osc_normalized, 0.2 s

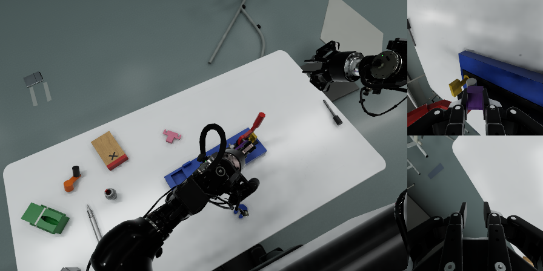R 484 -365 206, 70 5 -71, -63 51 -59, 29. L 372 -88 77, 32 -59 -74, -4 77 -64, 22. Camera 136 167 847, 40 -20 -89, -45 -89 0

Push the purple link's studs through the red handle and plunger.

[0.000, 0.000, 0.000, 0.000, 0.000, 0.000, 0.32, 0.000, 0.000, 0.000, 0.000, 0.000, 0.000, 1.00]
